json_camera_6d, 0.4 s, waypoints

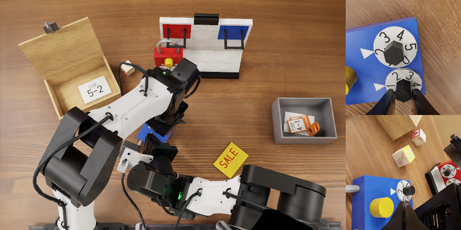R -58 58 862, -26 -66 70, 38 -74 -55, 0. L -15 23 901, 1 32 95, 62 -74 25, 13. Camera 910, -1 -33 -94
{"right": {"position": [-0.058, 0.058, 0.862], "rotation": [-0.886, -0.127, -0.447, 0.385, -0.739, -0.553], "gripper": 0.000}, "left": {"position": [-0.015, 0.023, 0.901], "rotation": [-0.782, -0.587, 0.208, 0.623, -0.742, 0.248], "gripper": 0.013}}

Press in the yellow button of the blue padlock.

{"right": {"position": [-0.058, 0.058, 0.862], "rotation": [-0.886, -0.127, -0.447, 0.385, -0.739, -0.553], "gripper": 0.000}, "left": {"position": [-0.015, 0.023, 0.901], "rotation": [-0.059, -0.946, 0.318, 0.998, -0.057, 0.017], "gripper": 0.006}}
